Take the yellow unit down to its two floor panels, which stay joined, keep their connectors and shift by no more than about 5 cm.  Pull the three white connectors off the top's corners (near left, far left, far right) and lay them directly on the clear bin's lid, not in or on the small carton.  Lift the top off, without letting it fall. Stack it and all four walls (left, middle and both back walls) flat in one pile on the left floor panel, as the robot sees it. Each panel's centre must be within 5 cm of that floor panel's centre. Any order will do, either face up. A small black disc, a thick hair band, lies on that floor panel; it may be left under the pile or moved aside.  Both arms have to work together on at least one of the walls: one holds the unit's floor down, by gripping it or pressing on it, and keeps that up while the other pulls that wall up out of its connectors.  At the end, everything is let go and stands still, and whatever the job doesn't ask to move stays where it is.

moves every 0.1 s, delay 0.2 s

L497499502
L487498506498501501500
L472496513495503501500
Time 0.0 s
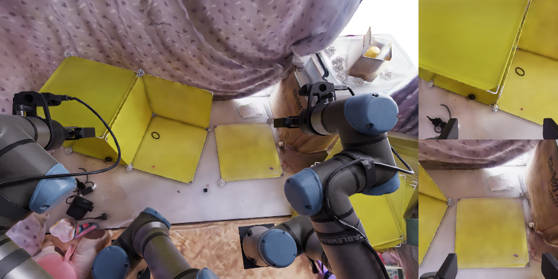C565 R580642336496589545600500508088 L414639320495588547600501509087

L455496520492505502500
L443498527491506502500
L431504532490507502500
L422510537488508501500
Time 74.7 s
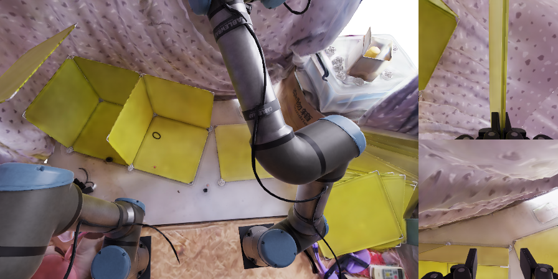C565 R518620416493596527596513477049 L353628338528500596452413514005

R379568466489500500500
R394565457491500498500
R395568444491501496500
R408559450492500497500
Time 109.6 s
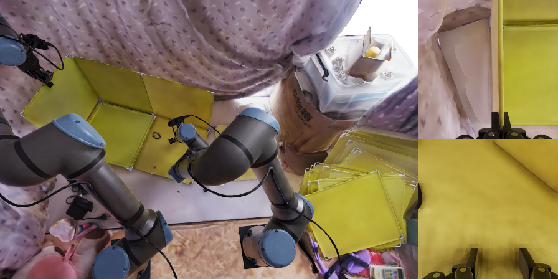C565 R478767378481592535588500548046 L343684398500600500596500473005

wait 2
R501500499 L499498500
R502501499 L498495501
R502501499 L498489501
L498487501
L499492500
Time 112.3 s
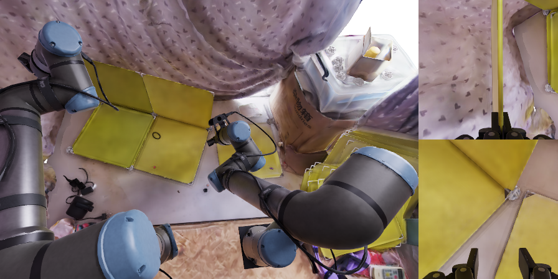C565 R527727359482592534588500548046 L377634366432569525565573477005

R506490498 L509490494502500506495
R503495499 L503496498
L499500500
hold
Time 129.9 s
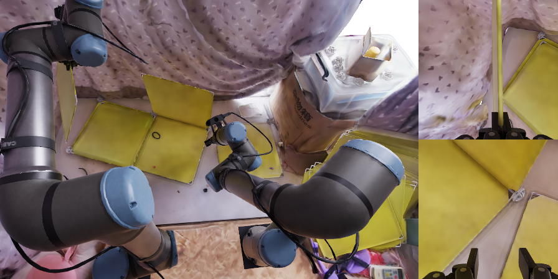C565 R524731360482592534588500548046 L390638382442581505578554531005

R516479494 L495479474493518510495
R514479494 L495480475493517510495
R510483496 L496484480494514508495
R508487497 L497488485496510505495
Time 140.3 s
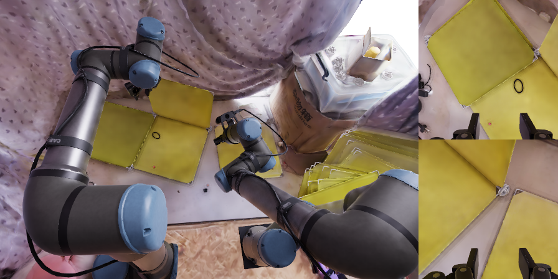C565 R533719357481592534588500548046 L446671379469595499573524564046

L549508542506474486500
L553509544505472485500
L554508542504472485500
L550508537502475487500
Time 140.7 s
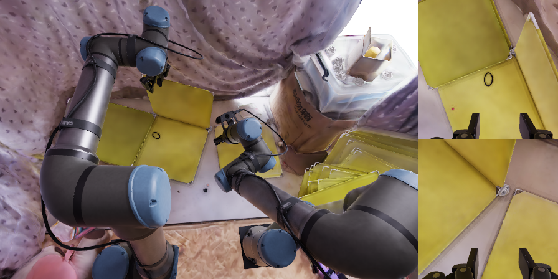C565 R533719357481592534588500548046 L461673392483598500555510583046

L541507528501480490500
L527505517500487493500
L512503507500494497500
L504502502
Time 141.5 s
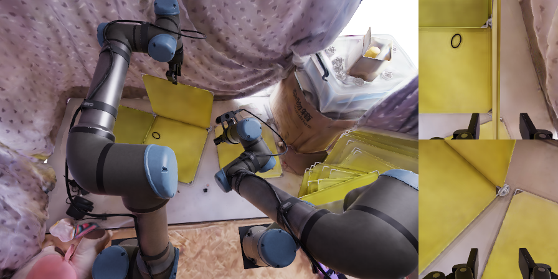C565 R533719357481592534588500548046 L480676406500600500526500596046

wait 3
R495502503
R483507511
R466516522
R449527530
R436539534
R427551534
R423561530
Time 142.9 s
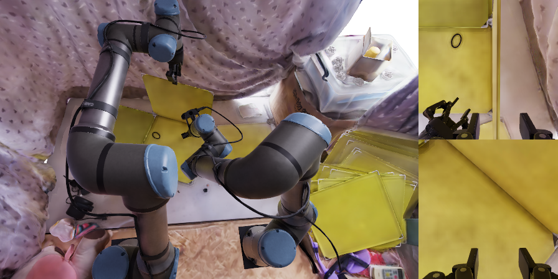C565 R493747376481592535588500548046 L480676406500600500526500596046

R473536501
R488517500
R497504500
hold
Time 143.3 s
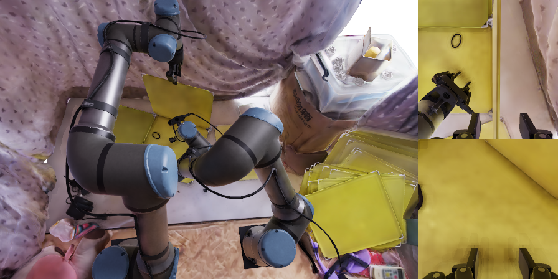C565 R478765378481592534588500548046 L480676406500600500526500596046

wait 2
R500502499 L500506500
R500502499 L500512500
R500503499 L500517500
R500503499 L500515499
R500503500 L500515499500500500494
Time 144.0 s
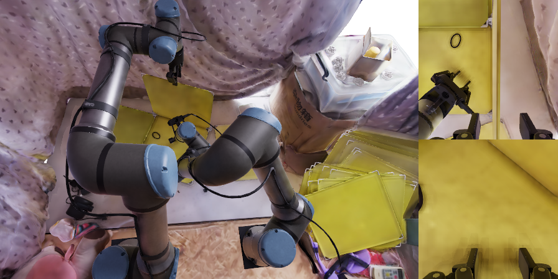C565 R478765378481592535588500548046 L480678406500600500526500596046

R500503500 L500516499500500500494
R500503500 L500516500500500500494
R500502500 L500510500
R500502500 L500508500500500500487
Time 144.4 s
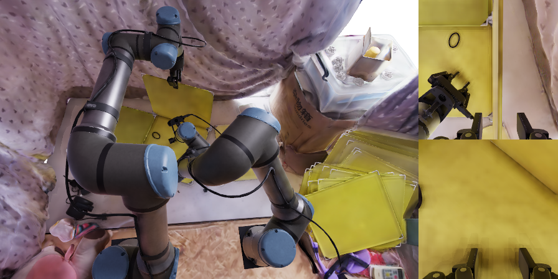C565 R478766378481592534588500548046 L480684406500600500526500596040

R500502500 L500507500500500500488
R500503500 L500506500500500500471
R500502500 L500502500500500500483
R500502500 L500501499500500500473
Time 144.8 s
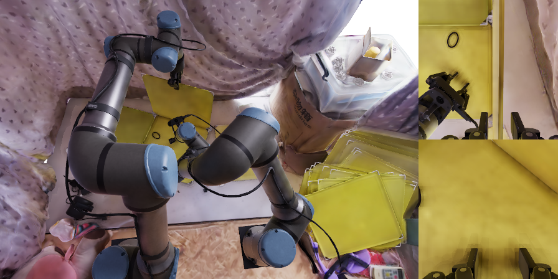C565 R478767378481592534588500548046 L480687406500600500526500596027

R501502499 L500501499500500500488
R501502499 L500500500500500500490
R501502499 L500499500500500500495
R501502499 L500498500500500500495
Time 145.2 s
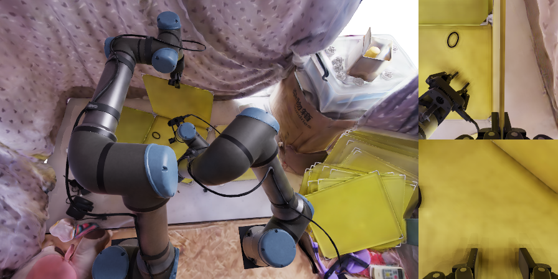C565 R477767378481592535588500548046 L480688406500600500526500596005

R501502499 L500497500500500500495
R501502499 L500495500
R501502499 L500494500
R501502499 L500493500
R501502499 L500492500
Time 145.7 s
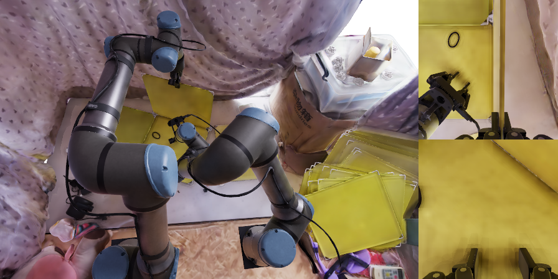C565 R477767378481592535588500548046 L480687406500600499526501596005

R501502499 L500488500
R501502499 L500483500
R501502499 L500486500
R501502499 L500486500
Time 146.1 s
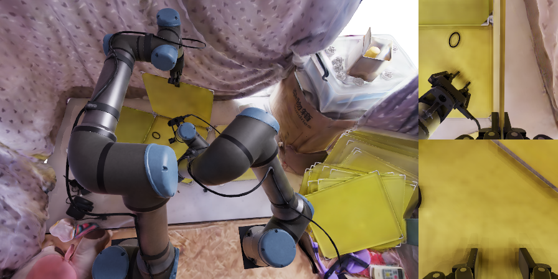C565 R477767378481592535588500548046 L480684406500600499526501596005

R501502499 L500485500
R501502499 L500480500
R501502499 L500481500
R519489487 L488472501
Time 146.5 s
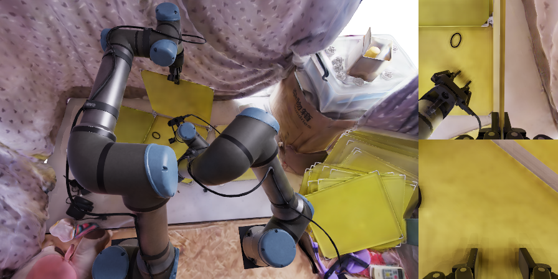C565 R477767378481592535588500548046 L480680406500600499526501596005

R537476476 L475463503
R549464468 L463454503500501500495
R547462469 L461451502500502500495
R534472478 L472466499500504501495
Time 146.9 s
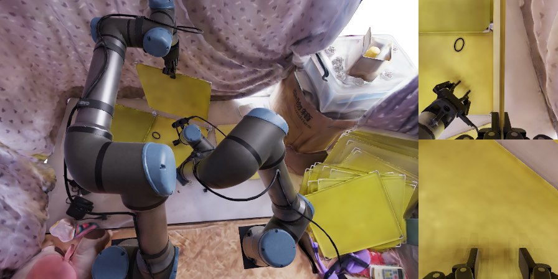C565 R486762373482592534588499548046 L475670406500600499526501596005

R521482487 L483482498500504502495
R511489493 L493493496499505502495
R512489492 L493490496499504502495
R512489492 L493491496499504501495
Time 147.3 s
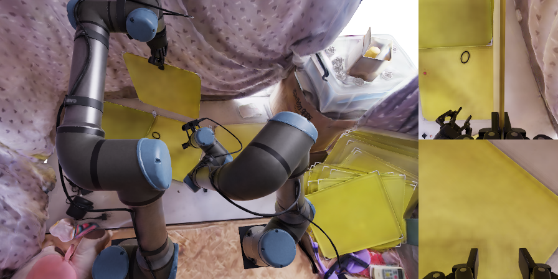C565 R497753365482592534588500548046 L465659406498600499531502595005

R512490493 L492493497499504502495
R512490493 L492493497499505501495
R512490493 L492492497499505502495
R509492494 L495495497499503501495
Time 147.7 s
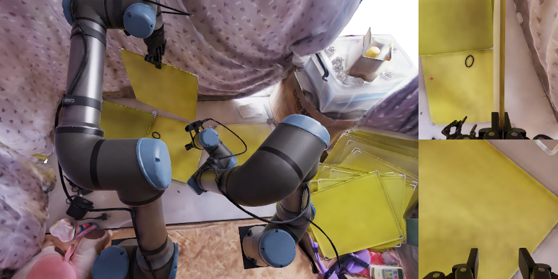C565 R501749362482592534588500548046 L463656405496600497536504593005

R509492494 L494494496499505502495
R509491494 L494494494499507503495
R511489493 L492492492498510504495
R511489492 L492491491498509504495
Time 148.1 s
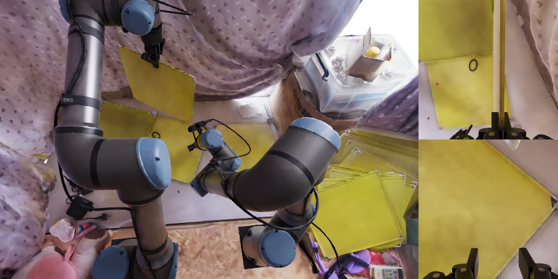C565 R504746360482592534588500548046 L461654403494600496541506591005

R509493494 L494492494499507502495
R510491494 L491491491498510503495
R512489493 L488486486497515505495
R515485491 L484483482495520508495
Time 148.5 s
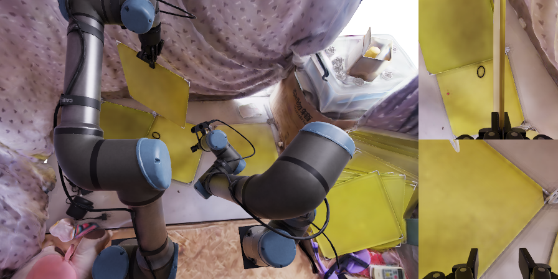C565 R508743358482592534588500548046 L458652401489599495551510586005

R514485490 L484482482496520508495
R513485491 L484484483496520507495
R513485491 L484483482496520507495
R513486492 L485483483496520507495
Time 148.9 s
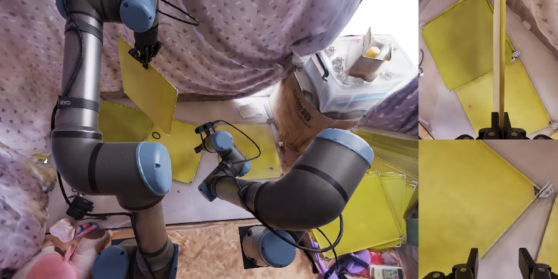C565 R513738355482592534588500548046 L453647395479597493568520571005

R513485492 L484484482495520508495
R512485492 L484484483496520507495
R512485492 L484484483496520507495
R511486492 L484483483496520507495
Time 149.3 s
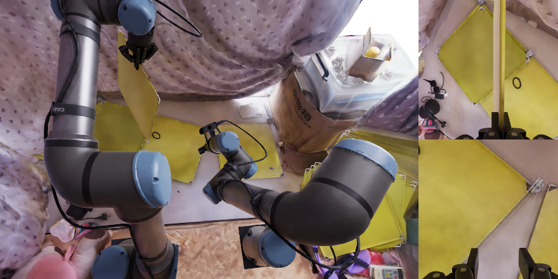C565 R517733352482592534588500548046 L447642389468595494581530550005

R511486493 L484483483495519508495
R511485493 L484483483496520508495
R511485494 L485484483496520507495
R510485494 L484484482496520507495
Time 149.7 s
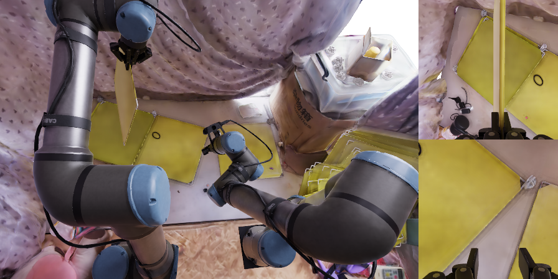C565 R521728349482592534588500548046 L441637383459591497587541527005

R509486494 L484484483495519507495
R508487494 L484484483496519507495
R508487494 L485485484496518507495
R507490496 L488488487497514505495
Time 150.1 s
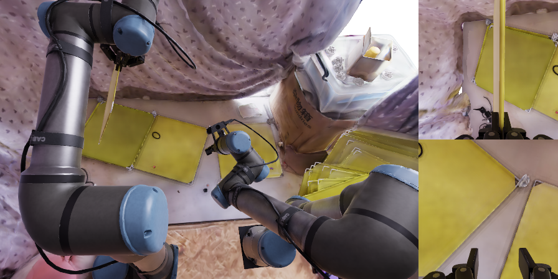C565 R524723347482592535588500548046 L435632377451587504587549502005

R505492497 L491490491498510504495
R503496498 L495494495499505502495
R501498499 L498497497
hold
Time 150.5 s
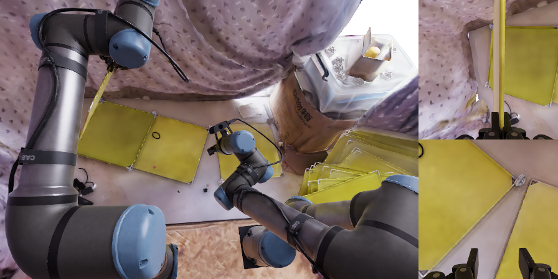C565 R526719346482592535588500548046 L432628373447584509583554486005

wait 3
L499503501
L498515506501501502495
L496532512501501504495
L495550516502501506495
L494562515502501507495
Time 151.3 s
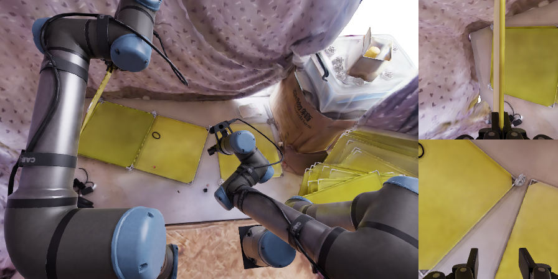C565 R527719345481592534588500548046 L431631374445583510581556485005

L494573511502502508495
L494577504502502509495
L494577496502502509495
L494572488502502509495
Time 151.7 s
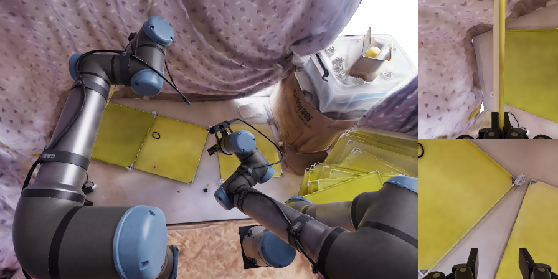C565 R527719345481592534588500548046 L429653379438577514576564485005

L495564482501501508495
L496554480501501507495
L497540482501501506495
L497525488501501504495
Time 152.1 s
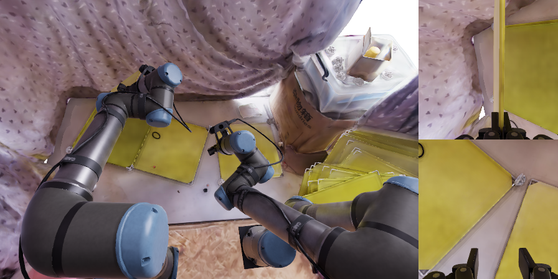C565 R527719345481592534588500548046 L427679374430570517568572485005

L499511494
L500504499
hold
hold
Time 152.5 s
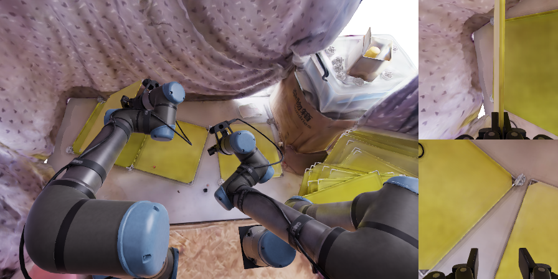C565 R527719345481592534588500548046 L426687370427566518565575486005

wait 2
L499502502
L498508506501500502495
L497518511502501505495
L496528515502502509495
L497536515502502511495
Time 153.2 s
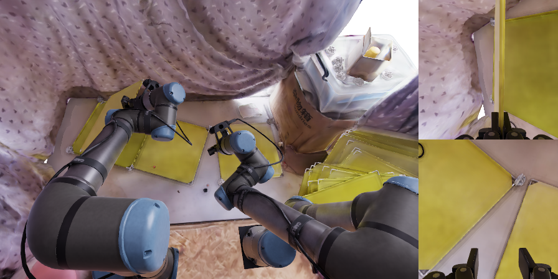C565 R527719345481592534588500548046 L426689372426565519563576486005

L497541514502502512495
L498545509503502513495
L498547503502502514495
L499546496503501514495
